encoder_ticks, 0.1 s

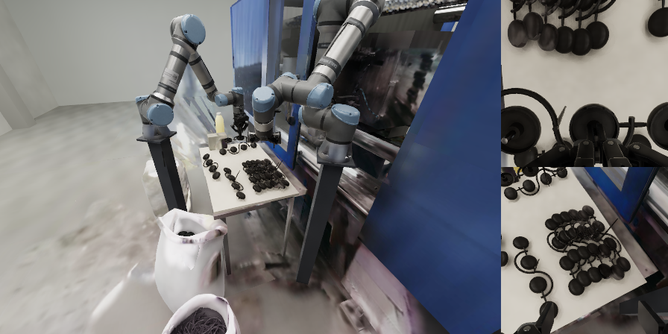R joints 56 -89 -135 -73 69 143, -85 -170 348, 54 6 -84, 14 -99 1, 88. L joints -124 -124 -119 -25 89 109, 353 92 202, 2 -2 -100, -59 81 -3, 7. Camera -892 -316 745, 82 22 -53, 26 -97 0
2688,1038,516,1222,2839,3672,88,632,639,693,1758,3066,3290,7

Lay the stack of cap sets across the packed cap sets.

2688,1038,516,1222,2839,3672,83,633,641,693,1752,3061,3294,0
